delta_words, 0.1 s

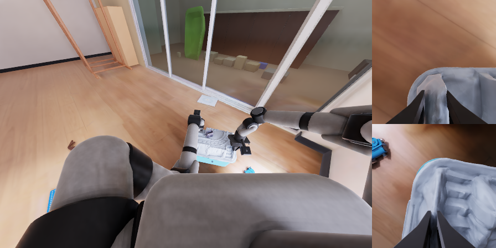R 293 565 333, 0 99 -17, -100 0 3, 6. L 74 574 519, 17 82 55, 98 -5 -22, 20. Base. Camera 772, 0 72 70, 100 1 0

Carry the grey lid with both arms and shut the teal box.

R left 1 down 1 near 1 tipaway 0 open 20 L left 1 down 1 tipaway 0 open 20 B500500500
